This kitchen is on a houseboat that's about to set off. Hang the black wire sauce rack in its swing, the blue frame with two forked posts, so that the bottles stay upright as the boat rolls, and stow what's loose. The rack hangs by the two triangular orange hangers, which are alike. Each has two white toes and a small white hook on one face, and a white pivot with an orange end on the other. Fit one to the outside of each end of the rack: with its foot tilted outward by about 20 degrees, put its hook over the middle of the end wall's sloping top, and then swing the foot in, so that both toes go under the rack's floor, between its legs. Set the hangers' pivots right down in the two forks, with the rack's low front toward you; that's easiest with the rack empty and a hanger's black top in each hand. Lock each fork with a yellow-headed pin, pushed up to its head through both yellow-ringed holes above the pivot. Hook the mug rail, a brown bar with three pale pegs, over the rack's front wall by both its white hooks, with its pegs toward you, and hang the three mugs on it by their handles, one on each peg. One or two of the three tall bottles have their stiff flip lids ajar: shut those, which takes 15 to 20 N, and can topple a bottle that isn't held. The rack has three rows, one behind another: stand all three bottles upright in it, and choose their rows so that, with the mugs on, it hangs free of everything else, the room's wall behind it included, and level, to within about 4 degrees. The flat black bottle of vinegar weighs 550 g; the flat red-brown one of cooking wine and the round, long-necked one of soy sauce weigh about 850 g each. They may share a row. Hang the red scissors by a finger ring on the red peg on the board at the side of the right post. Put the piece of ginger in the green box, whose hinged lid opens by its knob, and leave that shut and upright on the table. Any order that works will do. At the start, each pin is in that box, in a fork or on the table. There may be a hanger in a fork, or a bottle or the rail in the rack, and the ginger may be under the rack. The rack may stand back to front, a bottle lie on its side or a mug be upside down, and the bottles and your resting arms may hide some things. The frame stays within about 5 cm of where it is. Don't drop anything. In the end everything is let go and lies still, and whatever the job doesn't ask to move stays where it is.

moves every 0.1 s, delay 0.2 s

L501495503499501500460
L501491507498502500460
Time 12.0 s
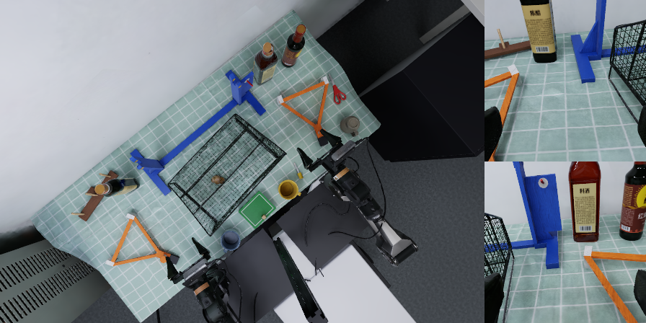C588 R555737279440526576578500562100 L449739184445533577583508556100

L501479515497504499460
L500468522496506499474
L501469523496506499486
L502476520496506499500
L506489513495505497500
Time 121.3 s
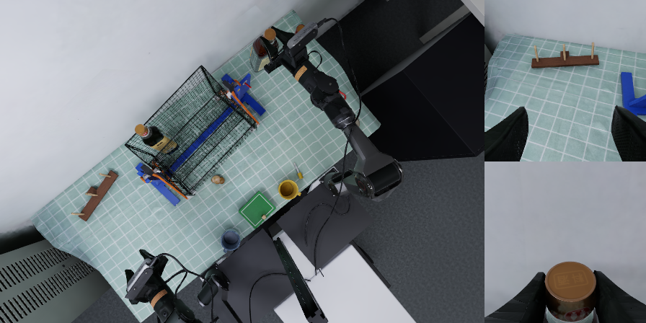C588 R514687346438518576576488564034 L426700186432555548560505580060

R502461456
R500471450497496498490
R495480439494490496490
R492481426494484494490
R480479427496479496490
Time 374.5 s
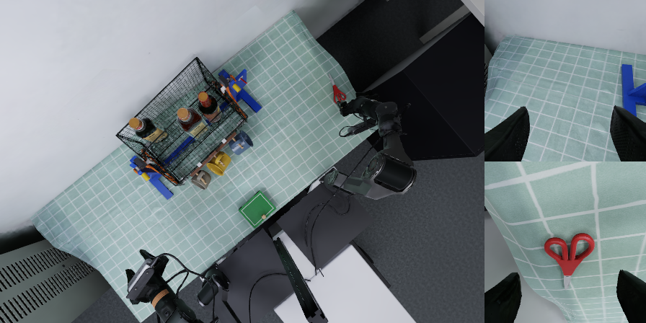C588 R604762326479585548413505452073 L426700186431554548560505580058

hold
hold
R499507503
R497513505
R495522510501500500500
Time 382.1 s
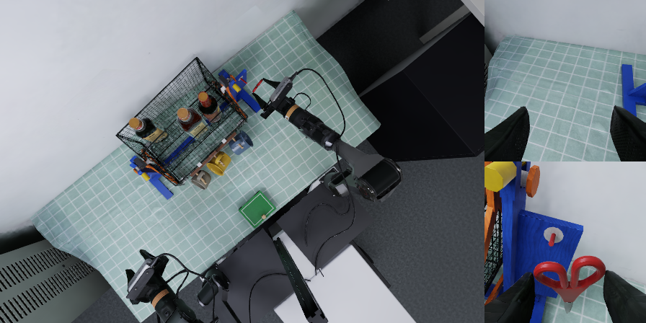C588 R512733323433537565556468576052 L426700186431554548560505580058

R498498500
hold
hold
hold
hold
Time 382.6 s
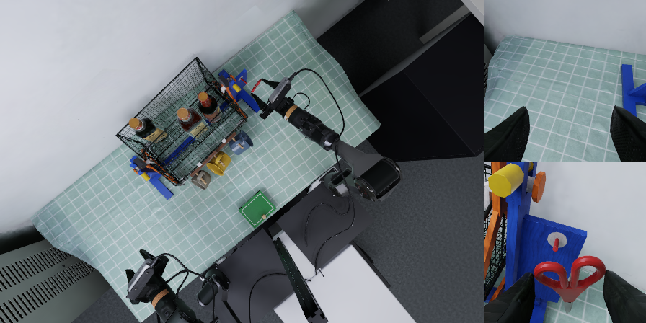C588 R511733323432535565555466576052 L426700186431554548560505580058

R497500504501499502490
R494500506503498503490
R491500509504496505490
R489500509504495506490
R492500508503496505490
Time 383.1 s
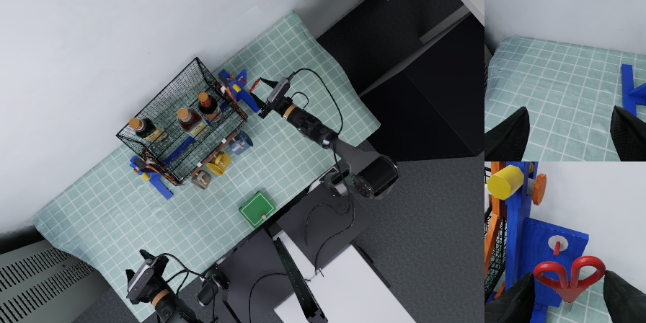C588 R509733324431533564555467576052 L426700186431554548560505580058

R495499506502497503490
R496500506
R496501507
R495503508
R494503508
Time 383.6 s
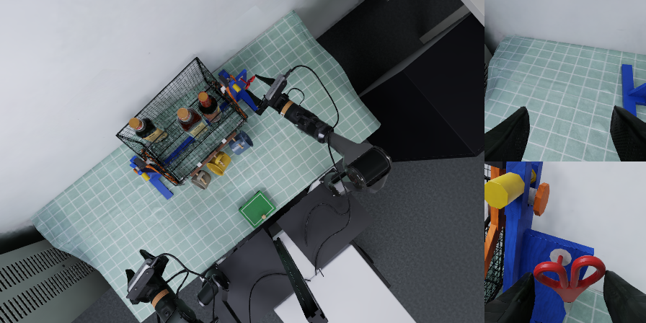C588 R506733327426527562553467578052 L426700186431554548560505580058

R493503508
R492504509
R492504508
R493505508
R496507505
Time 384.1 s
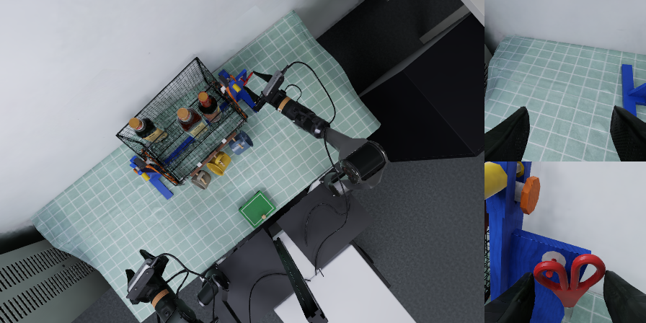C588 R504735330427527562554466577052 L426700186431554548560505580058

R497508503
R499509502
R500510502
R500509501
R501508501
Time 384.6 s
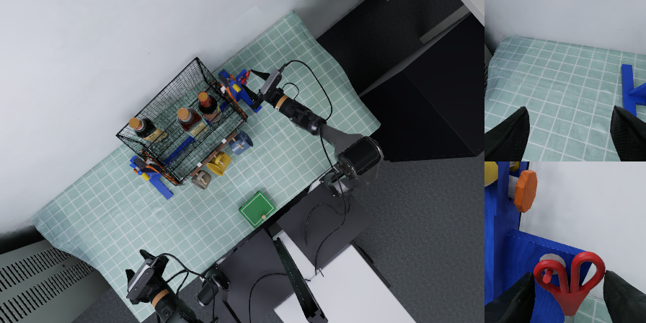C588 R502737332426525562554466577052 L426700186431554548560505580058

R501508500
R501508500
R502508500
R502508500
R501507500
R502507500
R502507500
R501507500
R501506500
R501505500498501499514
R501504500498501499513
R501503500498501499511
